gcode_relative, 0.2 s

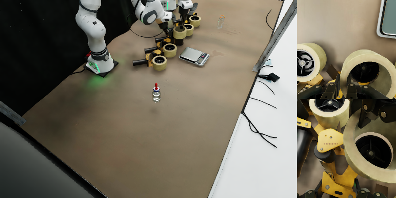R 270 0 60, 22 35 -91, 84 -55 0, 59. L 352 63 129, 0 0 -100, 9 -100 0, 16. Camera 851 -1134 867, -37 48 -80, 84 54 -6

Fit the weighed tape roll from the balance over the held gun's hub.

T1 G91 G1 X0.0 Y0.0 Z0.0 A0.0 B0.0 C0.0 S19.0
T2 G91 G1 X-0.2 Y-0.4 Z-10.8 A0.0 B0.0 C0.0 S0.0
